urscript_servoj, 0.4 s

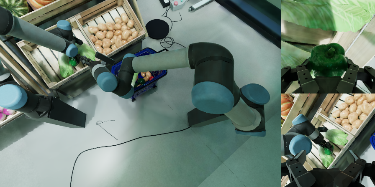R joints -104 -42 75 -173 -125 81, 215 235 787, 71 47 -53, -5 -71 -70, 85. L joints -216 -60 126 -137 -92 -5, 390 475 521, -27 16 -95, -51 -86 0, 63. Camera -221 -29 1475, 33 -1 -94, -1 -100 0
servoj([-1.8144, -0.7253, 1.3093, -3.0268, -2.1826, 1.4133]) # right
rq_move(0) # right
servoj([-3.7689, -1.0525, 2.1981, -2.3971, -1.5983, -0.0898]) # left
rq_move(67) # left

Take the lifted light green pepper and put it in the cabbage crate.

servoj([-3.7687, -0.9754, 2.1825, -2.4618, -1.5983, -0.0898]) # left
rq_move(186) # left
